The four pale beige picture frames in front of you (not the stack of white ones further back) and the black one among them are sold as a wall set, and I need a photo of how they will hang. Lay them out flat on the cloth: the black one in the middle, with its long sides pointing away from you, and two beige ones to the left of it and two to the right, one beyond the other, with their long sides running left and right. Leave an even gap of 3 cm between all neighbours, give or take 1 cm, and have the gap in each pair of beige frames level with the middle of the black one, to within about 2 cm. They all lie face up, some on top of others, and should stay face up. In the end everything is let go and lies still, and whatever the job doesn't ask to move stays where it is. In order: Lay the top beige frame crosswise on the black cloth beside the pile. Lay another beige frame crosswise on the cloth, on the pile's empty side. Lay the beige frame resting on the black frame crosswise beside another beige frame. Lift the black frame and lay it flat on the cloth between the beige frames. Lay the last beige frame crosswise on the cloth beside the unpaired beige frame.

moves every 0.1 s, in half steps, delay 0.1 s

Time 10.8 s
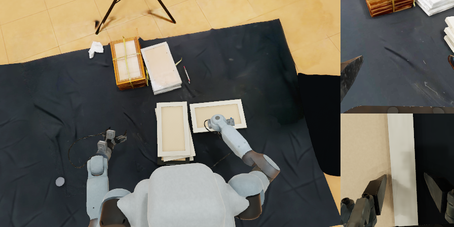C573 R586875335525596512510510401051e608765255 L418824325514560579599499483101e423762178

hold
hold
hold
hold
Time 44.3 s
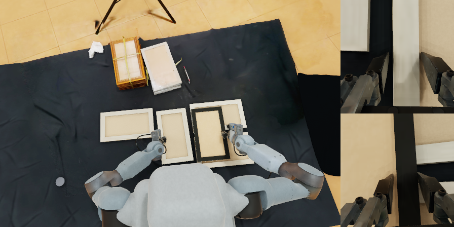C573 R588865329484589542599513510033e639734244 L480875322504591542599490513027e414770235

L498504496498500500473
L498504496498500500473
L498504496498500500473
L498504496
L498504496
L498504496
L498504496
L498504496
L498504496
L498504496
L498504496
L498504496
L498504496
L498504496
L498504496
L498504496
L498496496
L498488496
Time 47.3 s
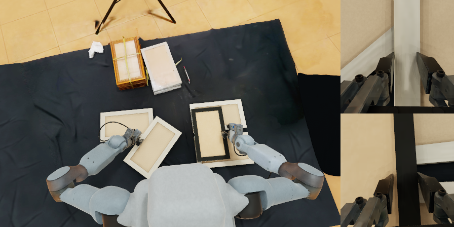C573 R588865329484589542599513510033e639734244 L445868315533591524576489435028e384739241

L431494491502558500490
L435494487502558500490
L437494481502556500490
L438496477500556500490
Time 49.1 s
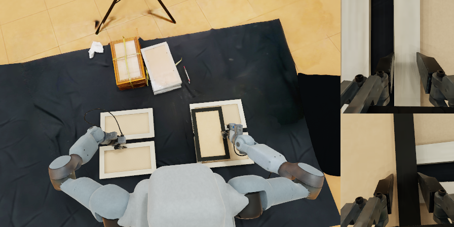C573 R588865329484589542599513510033e639734244 L422874304541591495511489401028e386737251

L504498502
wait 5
L500502498
L500504494
L500508494
L500510494
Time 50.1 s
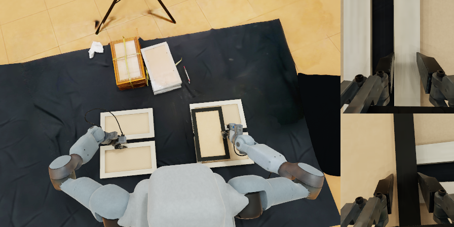C573 R588865329484589542599513510033e639734244 L423875304542591495511490401028e386737251

L498508496500500502524
L496504498500500502524
L496502498500500500522
L496502498500500500507
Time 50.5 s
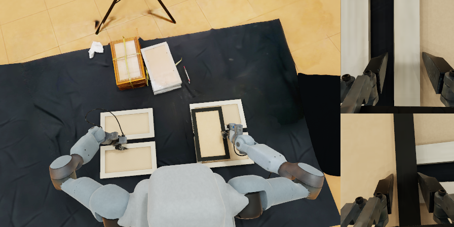C573 R588865329484589542599513510033e639734244 L423875304542591495510490401050e386737251

L494504496
L496504496
L496504496
L496502498
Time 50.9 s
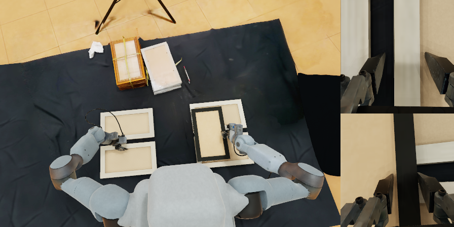C573 R588865329484589542599513510033e639734244 L423875304542591495510490401051e386737251

hold
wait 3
R494500500 L500492500
R488500499 L500484500
R456500497 L500456500
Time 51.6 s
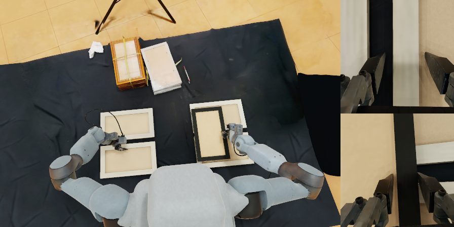C573 R588865329484589542599513509033e638736244 L422874303541591495510489401051e384735250

R424502492 L502430504
R381500487 L493412510
R361500485 L487404511
R347498486502498504490 L467406513
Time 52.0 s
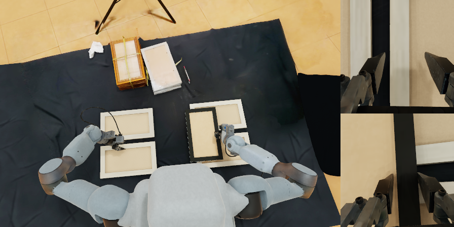C573 R570865327486589542599512509033e633744245 L419860303541591494511489401051e379727245

R347498486e436582493 L453408516
R351500484e429582490 L451418516
R355500485 L453426516
R375512486 L473452512e492486479
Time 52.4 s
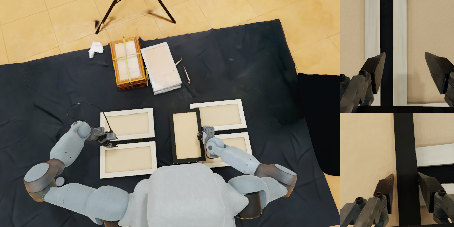C573 R541865324485589543599513509033e620758245 L410844304541591494510489401051e375719240

R394524490 L485474509e497496486
R440538493 L500490502
R470544496 L500496500
R494534500e481514490
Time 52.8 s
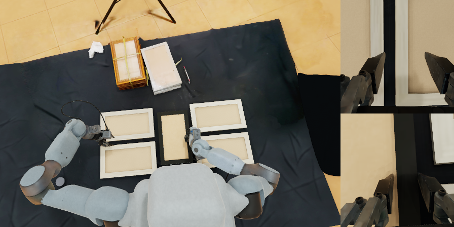C573 R527871323484589543599514509033e610767246 L408841305541591495510489401051e374718238

R496520498e487510489
R494508496
R496504496
R494502498
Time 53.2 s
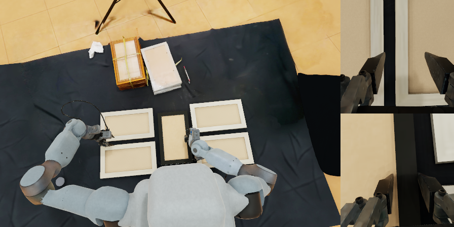C573 R527874323484589543599513509033e608768245 L408841305541591495510490401051e374717238

R494502498
R494502498
hold
hold
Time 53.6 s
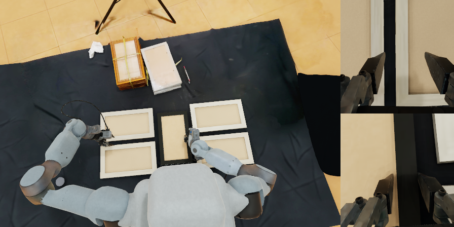C573 R527874323484589543599514509033e607768245 L408841306542591495510490401051e374717238

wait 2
R500502500502498500490
R500504502
R502506500
R504508502
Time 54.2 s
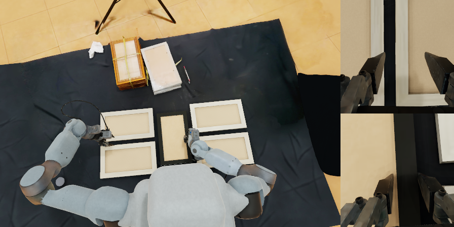C573 R526874323483589543598514510033e607768245 L408841305541591495510490401051e374717238

R502506502500500500520
R502502502500500500520
R504500502500500500518
R506502500500500498506
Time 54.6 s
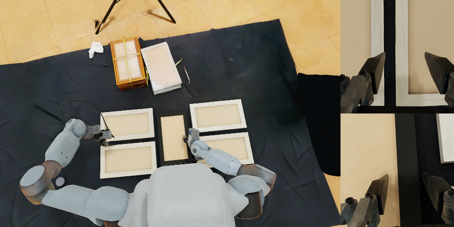C573 R526875323482588543598514511051e607768245 L408841305541591495510490401051e374717238

R506502500
R506502500
R504502498
R504502498
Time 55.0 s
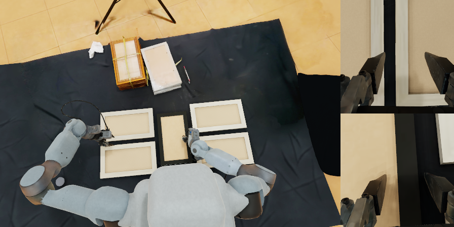C573 R526875324483588544599514511051e608768245 L408841305541591495510490401051e374717238

R504502498
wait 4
R500490500
R500480500
R498444498
R498416496
R499398484
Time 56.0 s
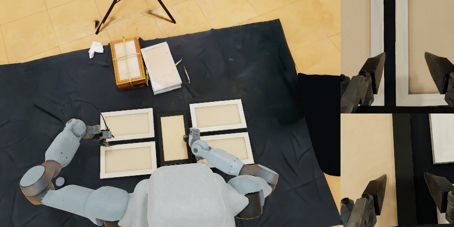C573 R528866323485589543599512510051e611766244 L408841305541591495510490401051e374717238

R500394468
R508402454
R508406450
R505436464
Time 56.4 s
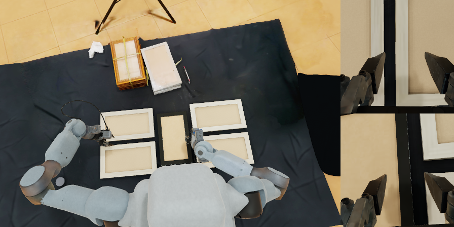C573 R531847316484589544599512510051e619760241 L408841305541591495510490401051e374717238

R498462478
R497484490
R498494496
hold
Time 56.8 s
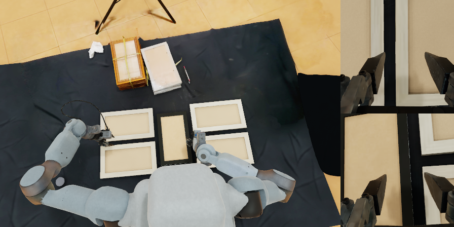C573 R531843313483588544599513511051e622758239 L408841305541591495510490401051e374717238

hold
hold
hold
hold
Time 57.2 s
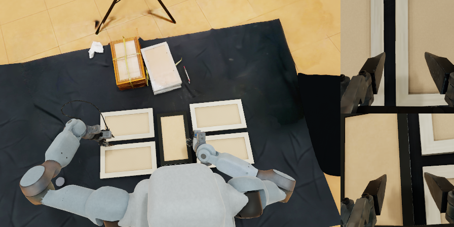C573 R531842313483588544599513511051e622758239 L408841305541591495510490401051e374717238

hold
hold
hold
hold
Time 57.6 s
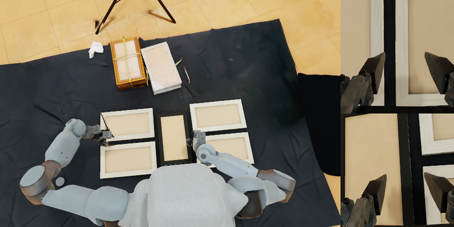C573 R531842313483588543599513511051e622758239 L408841305541591495510490401051e374717238

hold
hold
hold
hold
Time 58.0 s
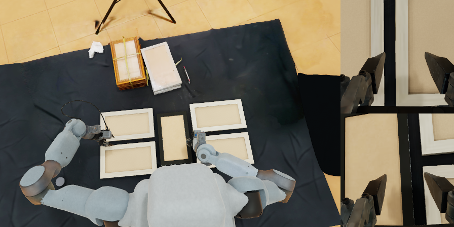C573 R531842313483588543599513511051e622758239 L408841305541591495510490401051e374717238

done
